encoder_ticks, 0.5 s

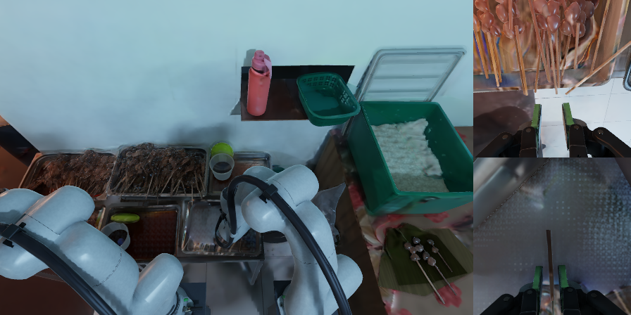R joints 33 33 2 -141 -8 174 86, 357 8 17, 0 0 -100, -65 -76 0, 22. L joints 51 25 13 -117 4 137 61, 242 783 168, -16 -1 -99, -1 -100 1, 29. Camera -89 -6 1277, 56 -1 -83, -2 -100 0
2427,2418,2068,439,1951,4024,3026,22,2624,2332,2190,718,2094,3604,2747,29

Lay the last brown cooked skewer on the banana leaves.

2427,2418,2068,439,1948,4025,3026,0,2623,2333,2191,717,2093,3606,2743,28
